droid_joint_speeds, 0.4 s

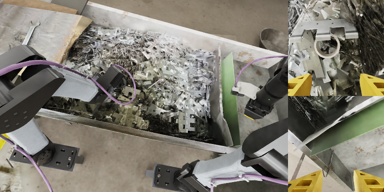R joints -29 103 94 -80 12 -91, 276 -441 263, -9 -20 -98, 89 -46 1, 33. L joints -32 102 38 4 -29 -4, 335 140 93, 62 19 -76, -20 -90 -39, 53. Camera 0 5 752, 43 -8 -90, 17 -97 17

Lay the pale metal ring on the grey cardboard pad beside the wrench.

[0.00, 0.00, 0.00, 0.00, 0.00, 0.00, 0.64, 0.00, 0.00, 0.00, 0.01, 0.01, 0.01, 0.42]
